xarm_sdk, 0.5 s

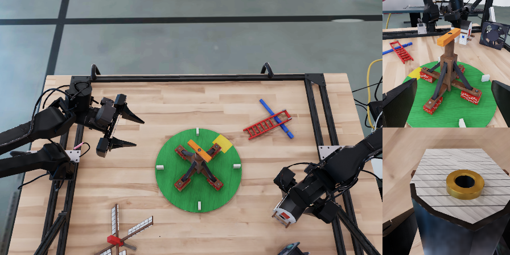R -132 -288 91, -19 16 -97, -66 -75 0, 69. L 55 189 214, -23 -93 -29, -97 24 1, 70. Camera -297 26 1022, 41 0 -91, -1 -100 -1
right.set_servo_cartesian([-132.3, -287.7, 90.6, 179.8, 14.4, -41.6])
right.set_gripper_position(734)
left.set_servo_cartesian([55.3, 188.6, 213.6, 177.3, -73.4, -101.1])
left.set_gripper_position(746)

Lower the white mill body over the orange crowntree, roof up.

right.set_servo_cartesian([-129.4, -284.1, 108.6, 180.0, 14.6, -37.0])
right.set_gripper_position(297)
left.set_servo_cartesian([55.4, 188.6, 213.6, 177.4, -73.4, -101.3])
left.set_gripper_position(749)
